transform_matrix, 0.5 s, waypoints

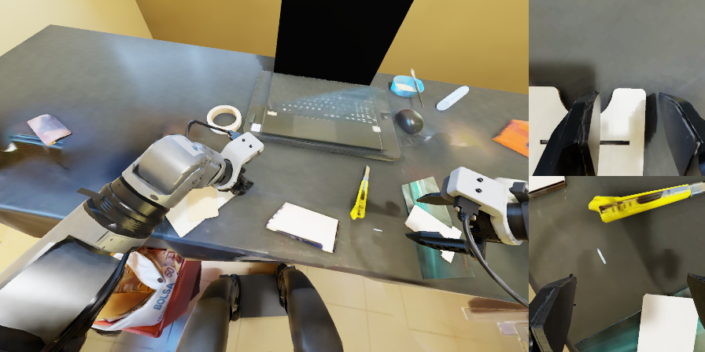R 212 -308 78, 26 34 -90, 78 -63 -2, 79. L 327 27 16, 28 -35 -89, -74 -67 3, 41. Camera 153 3 381, 45 -6 -89, -4 -100 5
right matrix: 0.576 0.776 0.257 0.212 0.697 -0.631 0.341 -0.308 0.427 -0.017 -0.904 0.078; gripper: 0.079
left matrix: 0.610 -0.741 0.279 0.327 -0.653 -0.670 -0.353 0.027 0.449 0.033 -0.893 0.016; gripper: 0.041

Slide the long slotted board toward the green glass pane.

right matrix: 0.582 0.772 0.257 0.212 0.697 -0.636 0.331 -0.310 0.419 -0.013 -0.908 0.078; gripper: 0.080
left matrix: 0.574 -0.762 0.300 0.332 -0.657 -0.647 -0.387 0.017 0.489 0.025 -0.872 0.016; gripper: 0.012
